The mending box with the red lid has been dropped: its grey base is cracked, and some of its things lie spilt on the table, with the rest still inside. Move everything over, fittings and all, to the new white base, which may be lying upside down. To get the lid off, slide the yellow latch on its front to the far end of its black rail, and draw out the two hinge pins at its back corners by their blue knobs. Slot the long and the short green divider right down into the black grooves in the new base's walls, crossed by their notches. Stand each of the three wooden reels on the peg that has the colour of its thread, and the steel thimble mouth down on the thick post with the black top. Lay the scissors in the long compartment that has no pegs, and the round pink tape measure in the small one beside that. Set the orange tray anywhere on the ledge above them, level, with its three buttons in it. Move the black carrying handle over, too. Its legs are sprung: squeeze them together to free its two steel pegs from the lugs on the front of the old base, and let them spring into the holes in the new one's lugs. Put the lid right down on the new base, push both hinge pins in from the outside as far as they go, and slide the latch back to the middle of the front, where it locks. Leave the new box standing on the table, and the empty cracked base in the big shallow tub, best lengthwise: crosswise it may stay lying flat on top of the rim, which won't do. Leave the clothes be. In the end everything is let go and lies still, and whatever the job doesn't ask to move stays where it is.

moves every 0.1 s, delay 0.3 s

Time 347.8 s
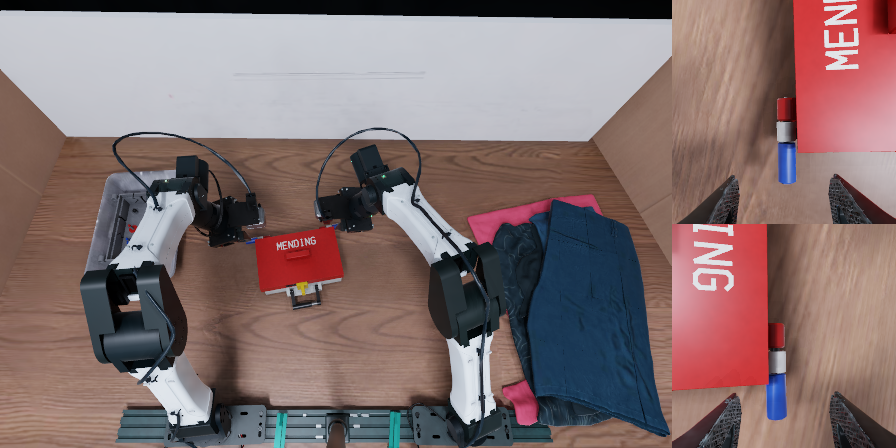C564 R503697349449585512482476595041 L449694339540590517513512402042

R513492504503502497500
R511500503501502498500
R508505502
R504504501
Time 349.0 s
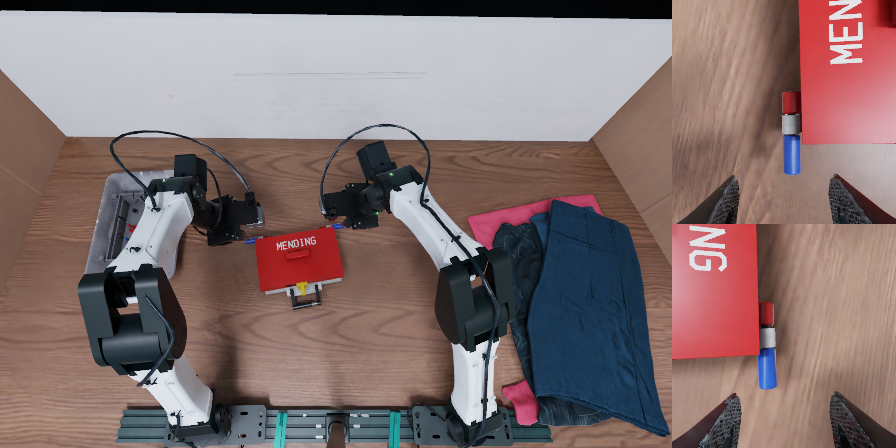C564 R507693349451585517484472595041 L449693340538591518513514402042

hold
hold
hold
hold
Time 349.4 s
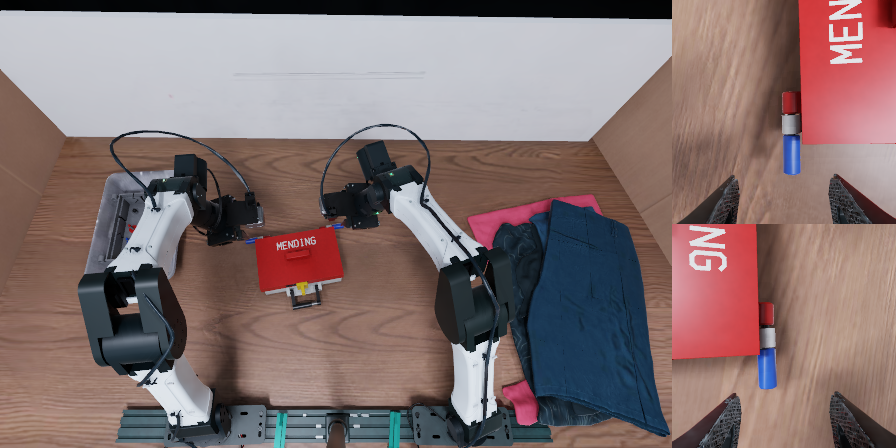C564 R507693349451585517484472595041 L449693340538591518513514402042

hold
hold
hold
hold
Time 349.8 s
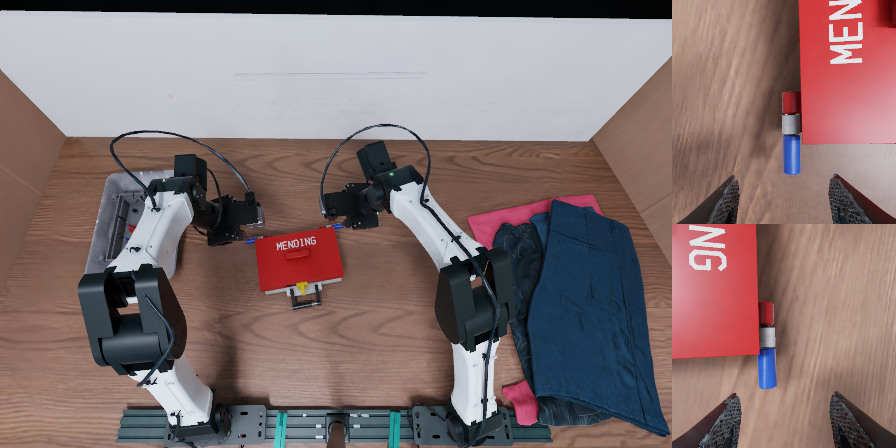C564 R507693349451585517484472595041 L449693340538591518513514402042

done
